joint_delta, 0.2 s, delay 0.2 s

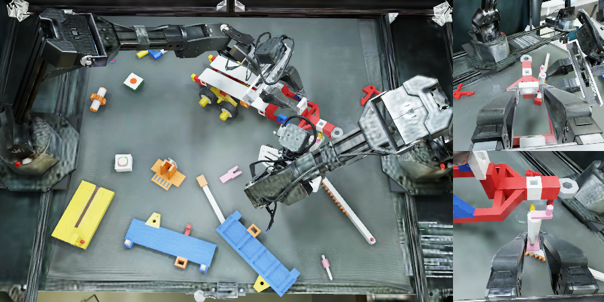R joints 19 30 8 -24 108 142, -12 -190 79, 62 -62 -48, -57 -78 25, 14. L joints 23 34 -9 -88 55 110, 68 -152 161, -57 -78 -27, -81 59 2, 28. Camera -362 5 993, 35 0 -93, 1 -100 0

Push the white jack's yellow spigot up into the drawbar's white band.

R496491506497509489486 L500501500500500499472
